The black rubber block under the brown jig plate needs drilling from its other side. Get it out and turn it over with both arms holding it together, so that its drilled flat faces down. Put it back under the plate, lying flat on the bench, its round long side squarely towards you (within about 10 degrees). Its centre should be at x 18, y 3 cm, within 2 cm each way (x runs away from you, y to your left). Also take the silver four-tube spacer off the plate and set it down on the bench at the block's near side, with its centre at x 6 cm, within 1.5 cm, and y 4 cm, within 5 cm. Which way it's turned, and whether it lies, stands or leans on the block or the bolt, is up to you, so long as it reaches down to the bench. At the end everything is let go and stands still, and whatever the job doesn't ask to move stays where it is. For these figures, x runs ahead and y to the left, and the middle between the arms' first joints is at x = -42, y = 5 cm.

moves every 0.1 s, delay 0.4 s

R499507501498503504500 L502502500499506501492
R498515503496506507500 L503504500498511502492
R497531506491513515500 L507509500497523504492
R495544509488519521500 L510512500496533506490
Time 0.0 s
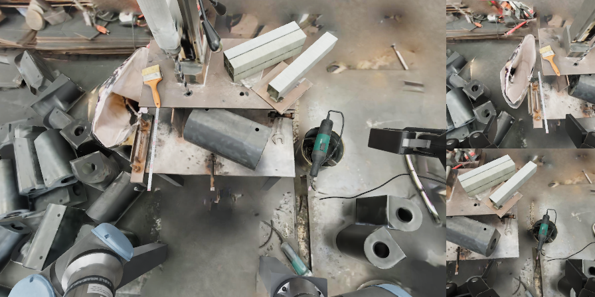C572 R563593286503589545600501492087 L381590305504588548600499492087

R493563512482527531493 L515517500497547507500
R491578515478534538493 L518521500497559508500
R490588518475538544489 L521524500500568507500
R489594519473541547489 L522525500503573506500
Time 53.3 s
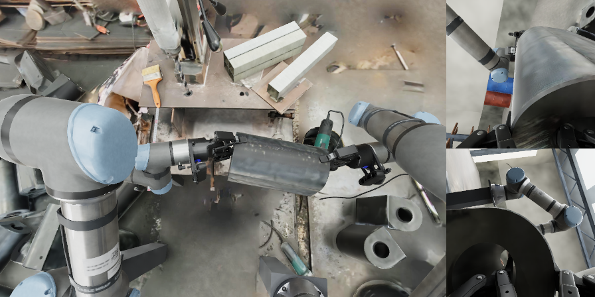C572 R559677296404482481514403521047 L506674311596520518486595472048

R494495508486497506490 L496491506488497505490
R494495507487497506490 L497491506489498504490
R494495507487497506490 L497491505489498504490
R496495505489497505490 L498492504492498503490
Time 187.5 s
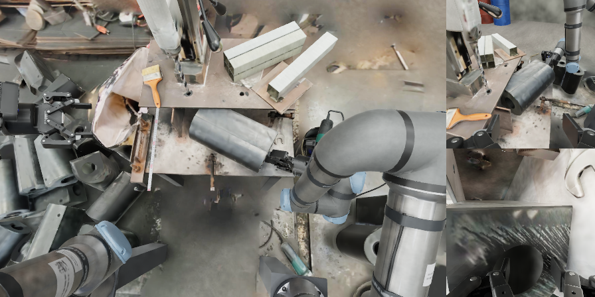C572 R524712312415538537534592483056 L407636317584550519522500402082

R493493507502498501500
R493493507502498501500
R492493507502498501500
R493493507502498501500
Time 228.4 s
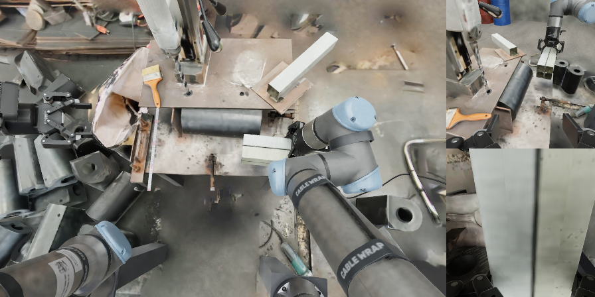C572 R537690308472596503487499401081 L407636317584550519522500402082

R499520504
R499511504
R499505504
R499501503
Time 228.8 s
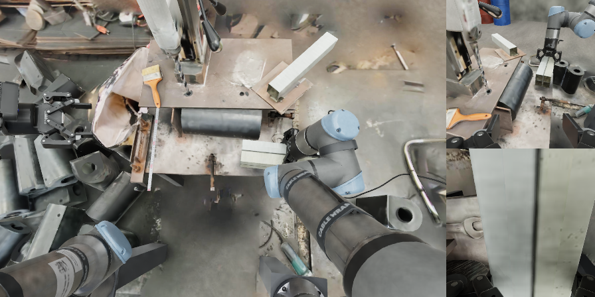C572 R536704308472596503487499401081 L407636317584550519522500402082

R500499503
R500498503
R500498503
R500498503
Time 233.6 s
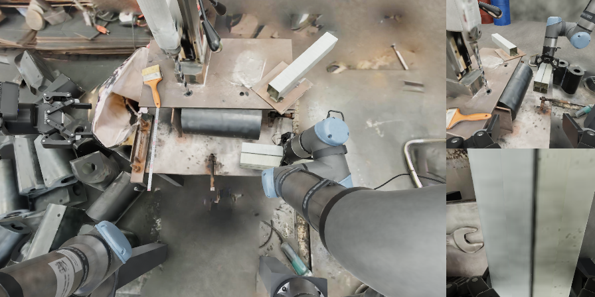C572 R536715310471596503487500401087 L407636317584550519522500402082

R507481500
R507480500
R507480500
R507480500
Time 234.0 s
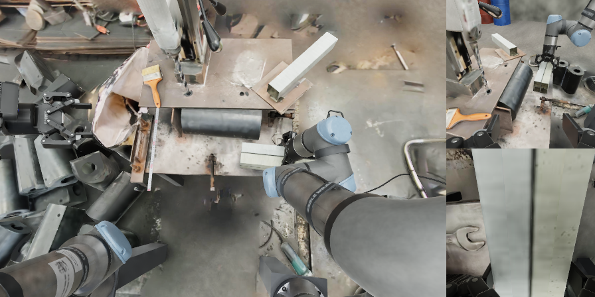C572 R537712309471596503487500401087 L407636317584550519522500402082

R516480499501500505500
R525480498501500509500
R544477495503500519500
R560474493504500527500
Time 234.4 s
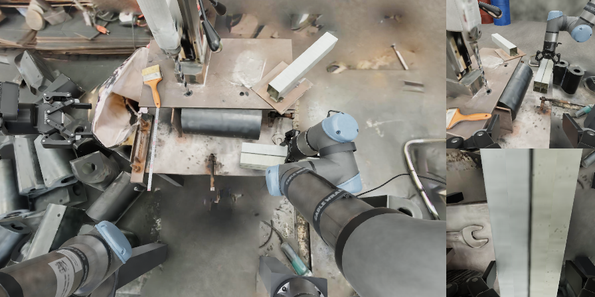C572 R539708309471596503487500401087 L407636317584550519522500402082

R575480491505500536500
R584487490507501543500
R589496489507501549500
R591502489508502553500
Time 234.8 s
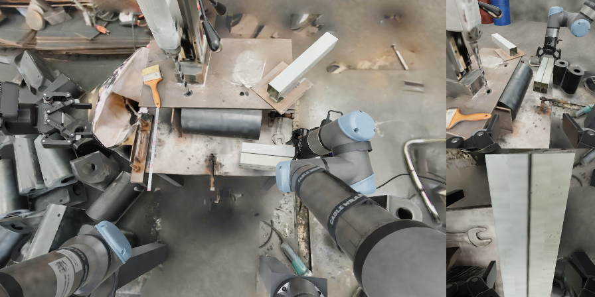C572 R544703308464593504487499401087 L407636317584550519522500402082

R579515491509502555500
R567525493509503557500
R543535497509504552500
R523541500508504547500
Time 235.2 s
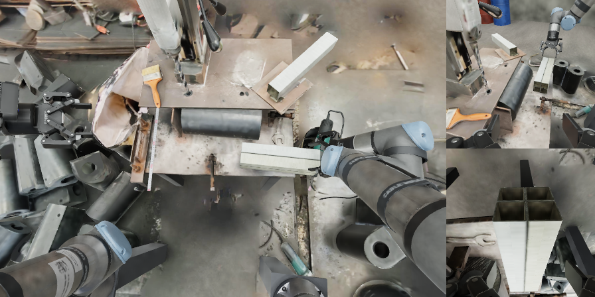C572 R563700306435576506489498401087 L407636317584550519522500402082

R510540502506504538500
R502536502505503530500
R499526502503502519500
R499517501502501512500
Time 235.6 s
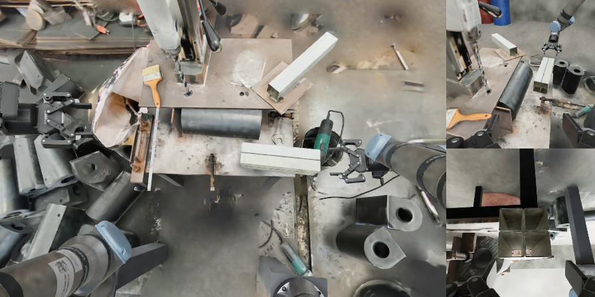C572 R578705304408539509490499401087 L407636317584550519522500402082

R499510500501501506500
R500505500500501503500
R500503500
R501502500
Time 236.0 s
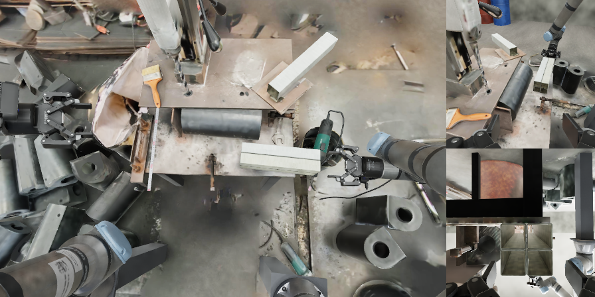C572 R580712304402514512488500401087 L407636317584550519522500402082

hold
hold
hold
R495502502
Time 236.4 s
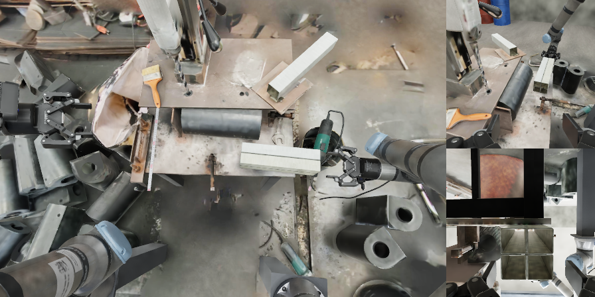C572 R579714304401509513487500401087 L407636317584550519522500402082

R490503505
R486503506
R483503505
R483502504
R484502503
R485501502
R486500502
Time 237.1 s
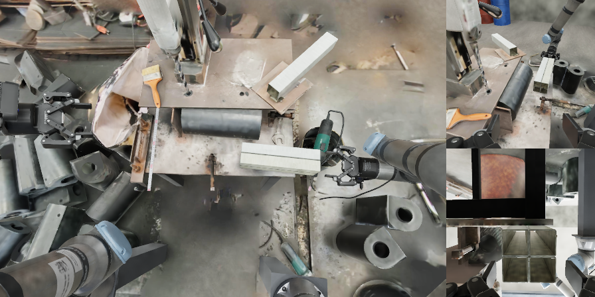C572 R578715305401509513486500401087 L407636317584550519522500402082

R486500502
R487500502
R487500502
R488500502
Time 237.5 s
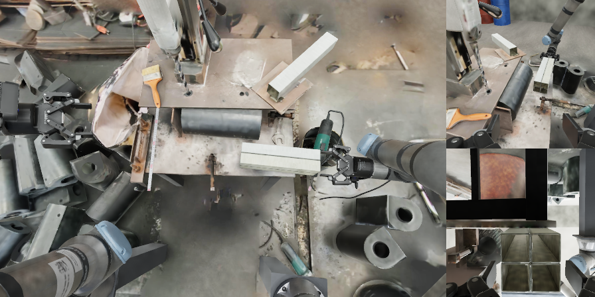C572 R574716306401509513486499401087 L407636317584550519522500402082

R489500502
R490500501
R491500501
R492499501
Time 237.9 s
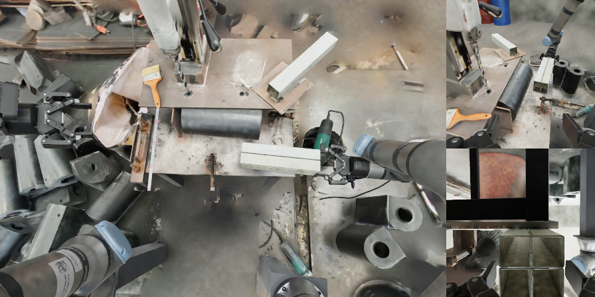C572 R571716306401509513486499401087 L407636317584550519522500402082

R492499501
R494499501
R495499501
R495499501
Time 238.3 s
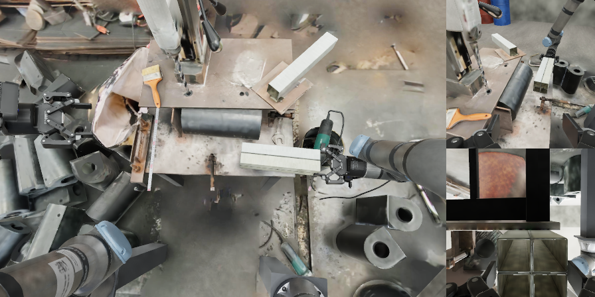C572 R569716306401509513486499401087 L407636317584550519522500402082

R495499501
R495499501
R495499501
R496500501
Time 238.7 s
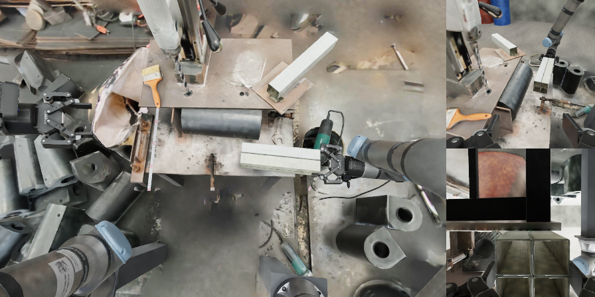C572 R567716307401509513486499401087 L407636317584550519522500402082

R496500501
R496500501
R496499500
R496499500
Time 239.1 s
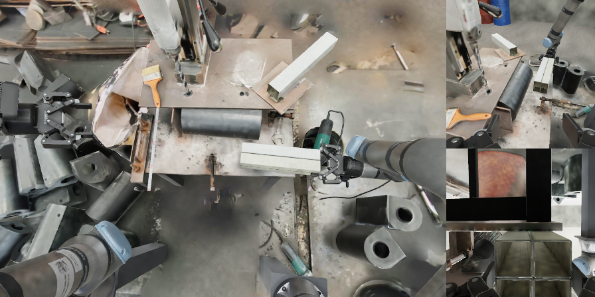C572 R566716307401509513486499401087 L407636317584550519522500402082

R496499500
R496499501
R496499501
R496499501
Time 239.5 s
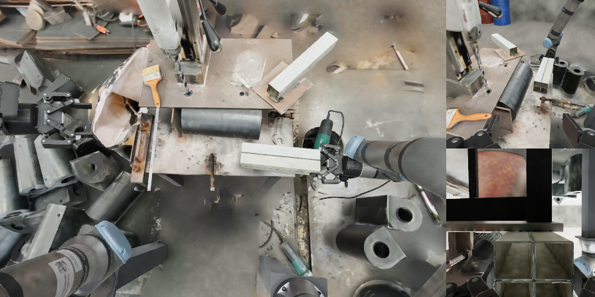C572 R565716307401509513486499401087 L407636317584550519522500402082

R497499501500500500460
R498499500500500500460
R498499500500500500460
hold
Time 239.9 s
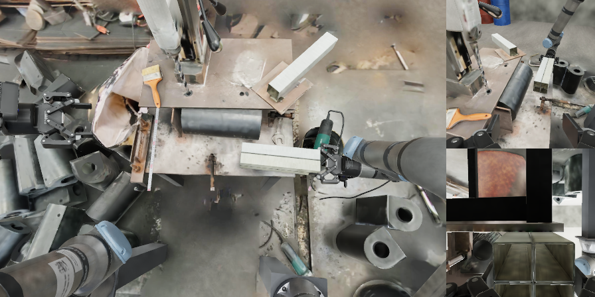C572 R564716307401509513486499401087 L407636317584550519522500402082

R499499500501500500460
R499499500501499500460
R499499500501499500460
hold
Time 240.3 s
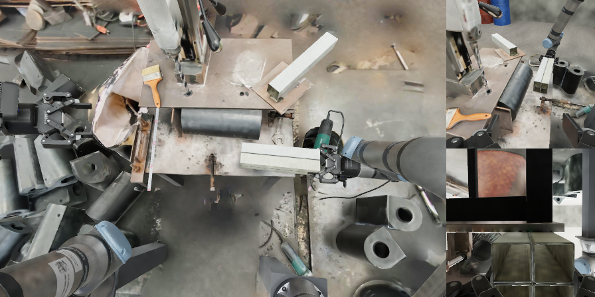C572 R564716307401509514486499401082 L407636317584550519522500402082

hold
hold
hold
hold
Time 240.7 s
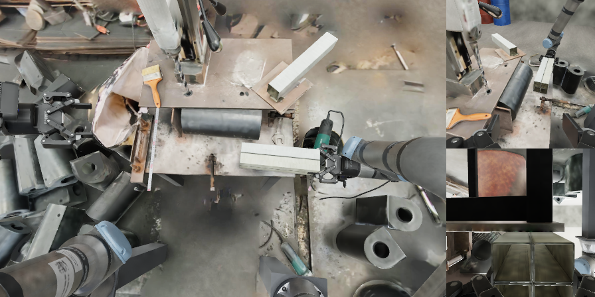C572 R564716307401508514486500401081 L407636317584550519522500402082

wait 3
R500497500499501498490
R499493500499501497490
R497485501499501493490
R496478501499500490490
R493467502498500485490
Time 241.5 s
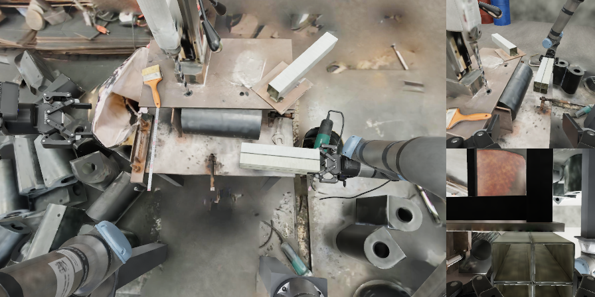C572 R564716307401508513487500401081 L407636317584550519522500402082

R490459503498500481490
R484449503497500476490
R479442504496501472490
R472438504496501469490
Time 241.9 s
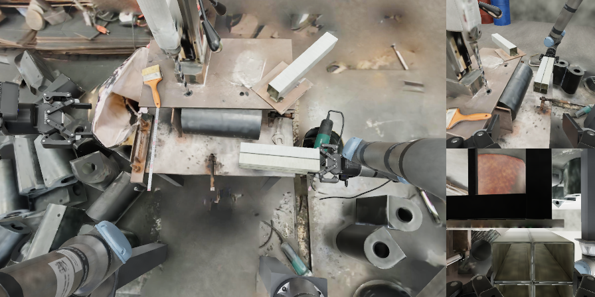C572 R563714307402513513487500401081 L407636317584550519522500402082

R468436505496501468490
R462438506496502467490
R459439507497502467490
R454443507497502466490
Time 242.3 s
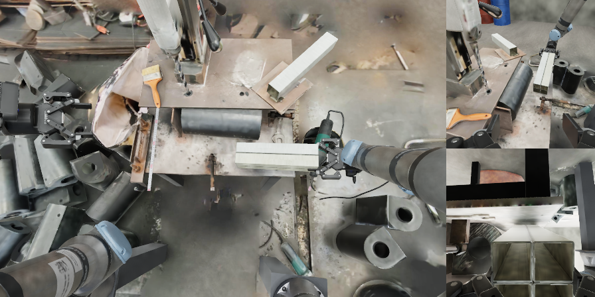C572 R559703308406532511488499401081 L407636317584550519522500402082

R451445508497501466490
R446449509497501466490
R443452509497501467490
R440457509497501467490
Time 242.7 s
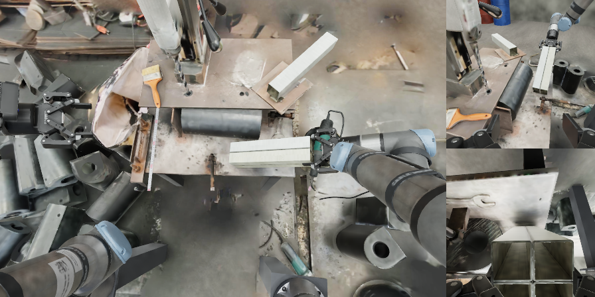C572 R551688309418557509488499401081 L407636317584550519522500402082

R437461509497501467490
R435466509497501467490
R432470510497501467490
R430476510497500467490
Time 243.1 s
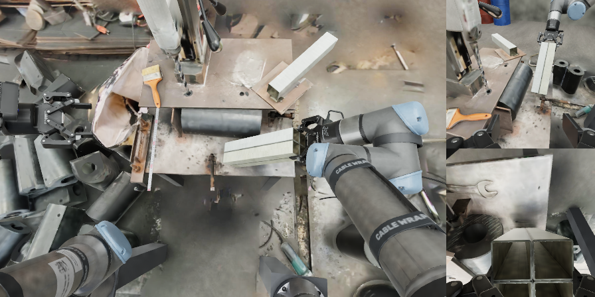C572 R538676311438578507488499401081 L407636317584550519522500402082

R429480510497500466490
R500500500500500500490
R500500500500500500490
R510502497501500505490
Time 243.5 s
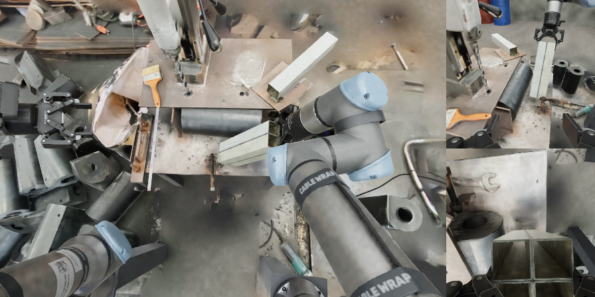C572 R523668313462593504487499401081 L407636317584550519522500402082

R509502497501500504490
R505500498
R503500499
hold
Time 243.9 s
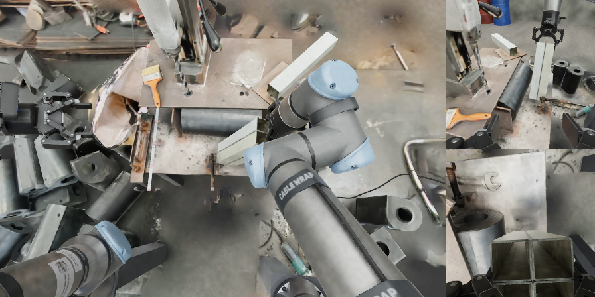C572 R518667313470595502487498401081 L407636317584550519522500402082

hold
hold
hold
hold
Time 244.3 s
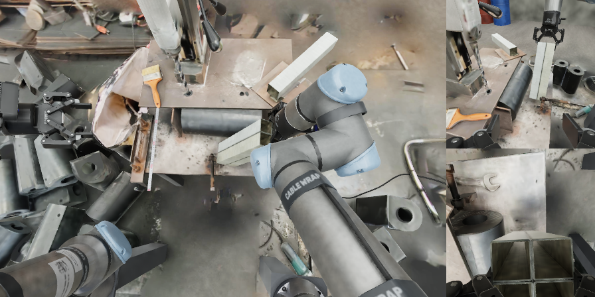C572 R520667313468595503487498401081 L407636317584550519522500402082

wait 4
R497498501
R495497502500500498490
R490496502500500495490
R485494503499500493490
R482494503499500491490
R480493503499500490490
R479493503499500490490
R478493503499500489490
R478494503499500489490
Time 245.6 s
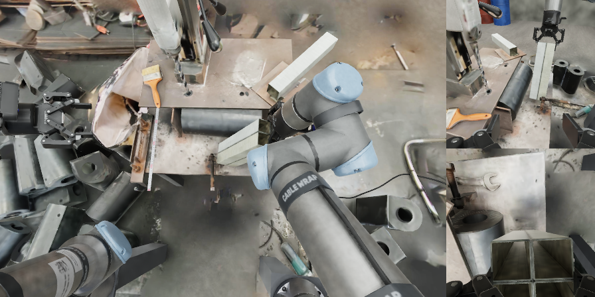C572 R518667313470595503487499401081 L407636317584550519522500402082

R478494503499500489490
R478495503499500489490
R477495504499500489490
R477496504499500489490
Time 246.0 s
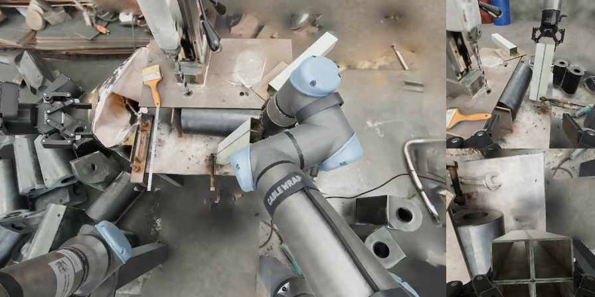C572 R514665313477597502487499401081 L407636317584550519522500402082

R477496504499499489490
R478496504499499490490
R479496504499498490490
R483497503499498492490
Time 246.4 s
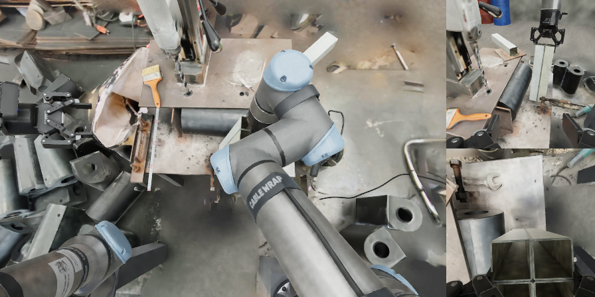C572 R508664314487599501487499401081 L407636317584550519522500402082

R485497504499497492490
R486496504499496493490
R486496504500496493490
R487496504500496493490
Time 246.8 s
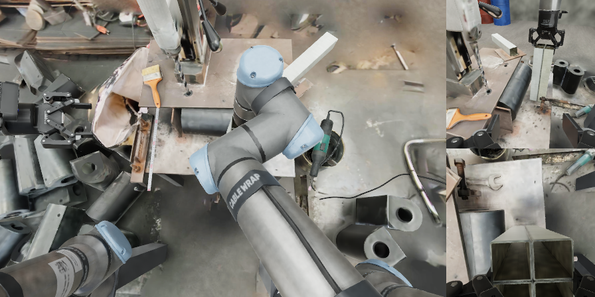C572 R504663315494600500487499401081 L407636317584550519522500402082

R488497504500495493490
R489497504500495494490
R489498503500495494490
R490498503500495495490
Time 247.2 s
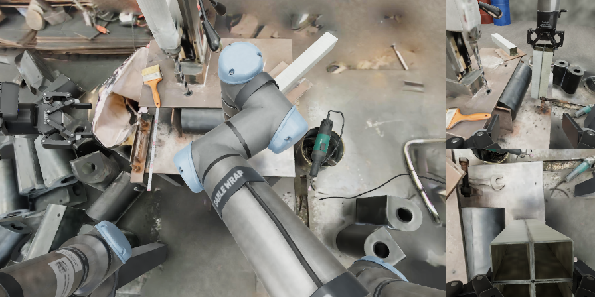C572 R500662315501600499490499400081 L407636317584550519522500402082

R491498503500495496490
R492498503500495496490
R493498503500495496490
R493499503501495497490
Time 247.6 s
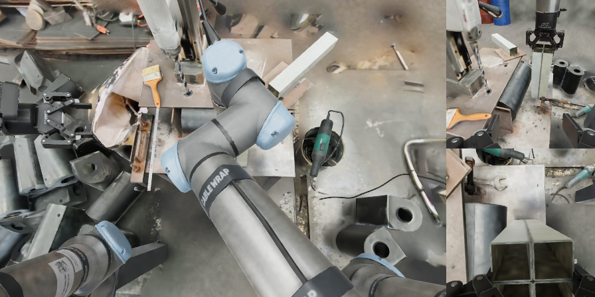C572 R497662316507600499494499400081 L407636317584550519522500402082

R494499503501495497490
R494499502501495497490
R495499502500495497490
R496499502500496497490
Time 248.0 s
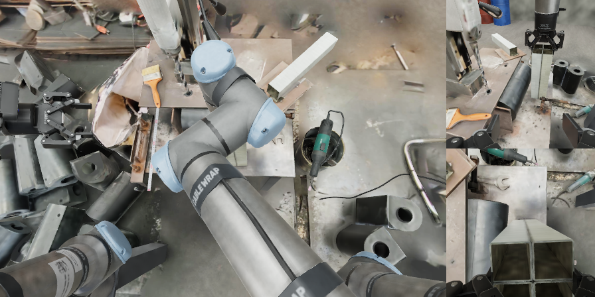C572 R495661316510600499498499400081 L407636317584550519522500402082

R496499502500496498490
R496499503501495498490
R496499503501494498490
R496499503501494498490
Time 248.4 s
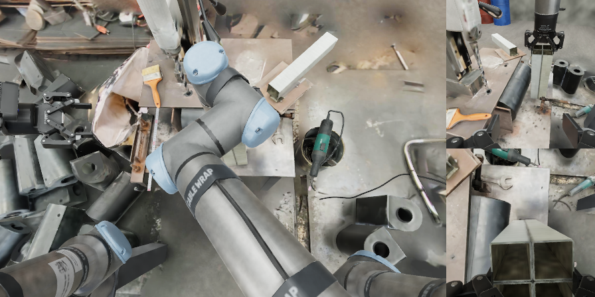C572 R494661317512599500502499400081 L407636317584550519522500402082

R496499503501494498490
R496499503500495498490
R496499503500494498490
R496499503500492498490
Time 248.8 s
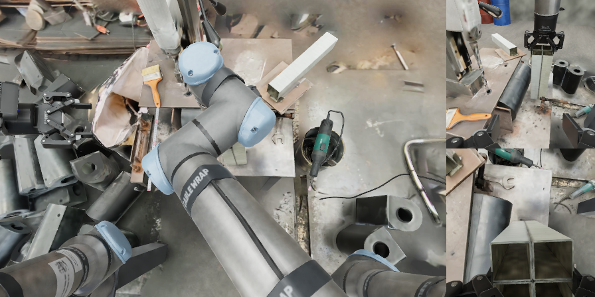C572 R493661317513599500506499400081 L407636317584550519522500402082

R497499503501492498490
R498499502501493498490
R498499502501495499490
R499499502501497499490
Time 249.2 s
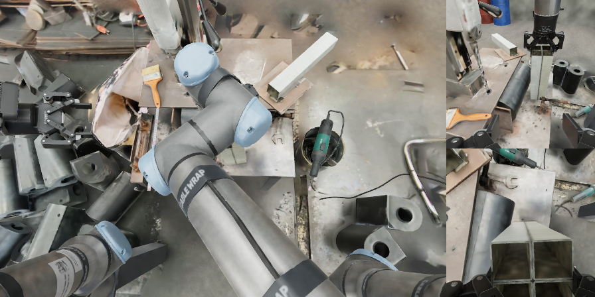C572 R492661317515599501511499401081 L407636317584550519522500402082

hold
hold
hold
hold
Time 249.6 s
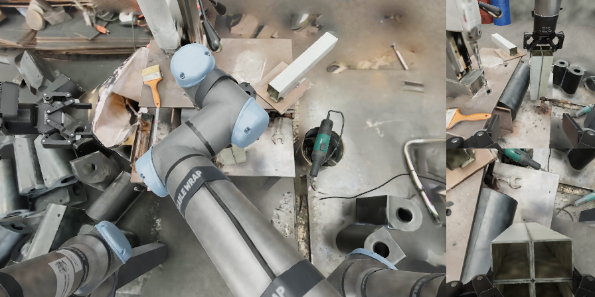C572 R492661317516599502517499401081 L407636317584550519522500402082

R499499501
R498499500500499501490
R497500500500499502490
R496500500500499503490
R496500500500500503490
R497500500500500503490
R497499501500500503490
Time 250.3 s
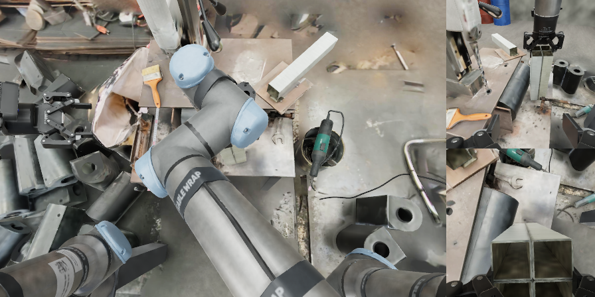C572 R491661318516599503518500402081 L407636317584550519522500402082

R496499501499500503490
R497499501
R497500501499500503490
R496500502
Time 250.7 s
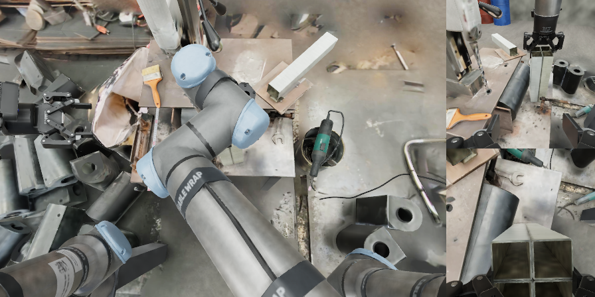C572 R490661318514599503518500402081 L407636317584550519522500402082

R496500503500500503490
R496500503
R496500503500500503490
R496500503
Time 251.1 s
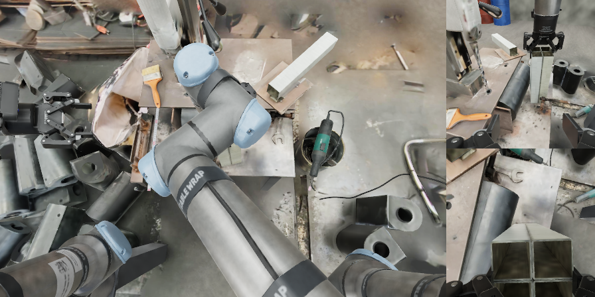C572 R490661317512599502518500402081 L407636317584550519522500402082

R497500503500500503490
R497500503
R498499503
R498500502
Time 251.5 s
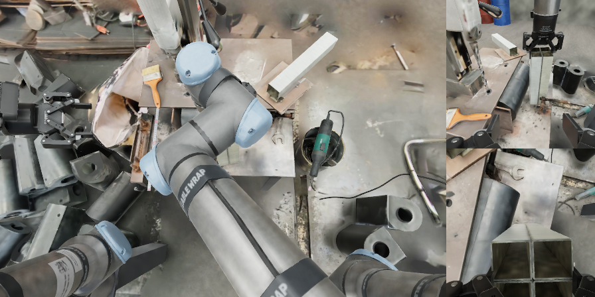C572 R489662318509600502518500402081 L407636317584550519522500402082

hold
hold
hold
hold
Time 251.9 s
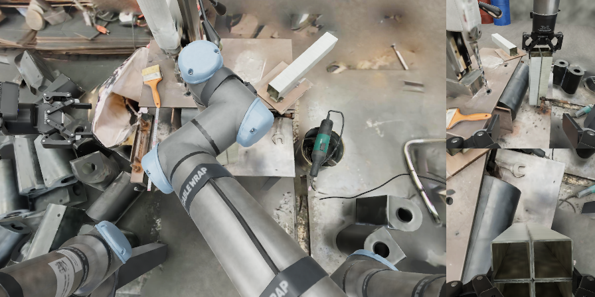C572 R488662318507600502519500402081 L407636317584550519522500402082

R500501501
R500502501
R500503501
R500504500
R500505500
R500505500
R500505500
R500505500
R500504500
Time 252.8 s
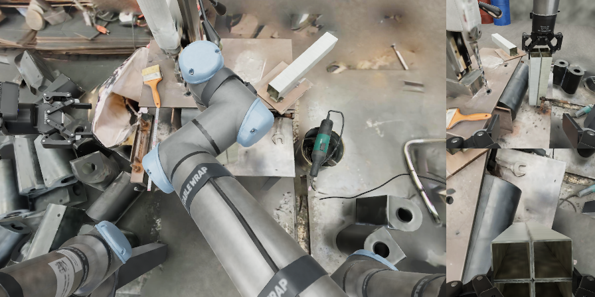C572 R488662319507600502519500402081 L407636317584550519522500402082

R500504500500500500514
R500504500500500500507
R500504500500500500507
R500503500499500500507
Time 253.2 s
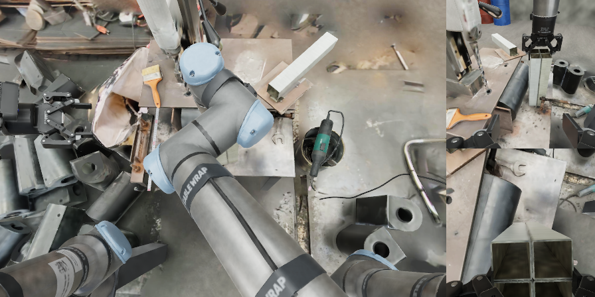C572 R488663319507600502519500402081 L407636317584550519522500402082

R500503500499500500506
R501503499
R501503499
R501503499
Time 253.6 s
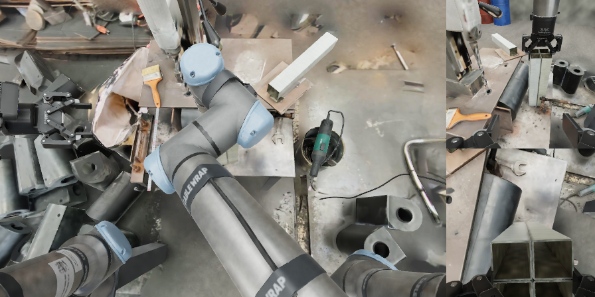C572 R488663319506600502519501402084 L407636317584550519522500402082

R501503499
R501503499
R501502500
hold
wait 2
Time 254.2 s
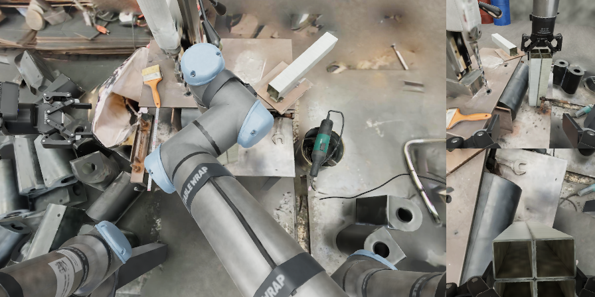C572 R488664319506600502519500402087 L407636317584550519522500402082

R500498500
R500497500
R500500500
hold
